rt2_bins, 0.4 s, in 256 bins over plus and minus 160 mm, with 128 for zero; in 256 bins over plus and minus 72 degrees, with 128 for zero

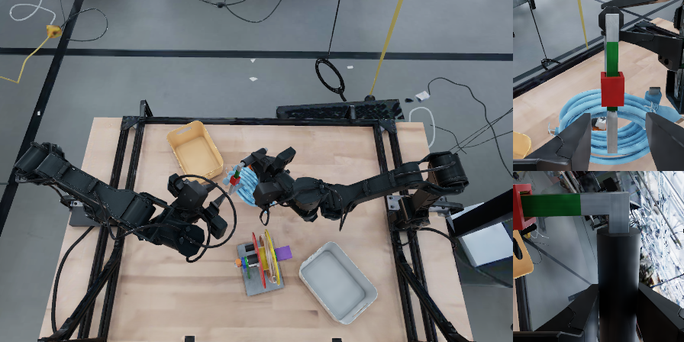R 80 13 280, 70 71 -1, 30 -28 91, 20. L -8 100 274, 67 -63 -41, -69 -73 0, 32. Camera -301 6 1029, 42 0 -91, 1 -100 0

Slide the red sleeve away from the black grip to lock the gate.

0 128 128 128 128 128 128 255 149 109 117 128 128 128 153
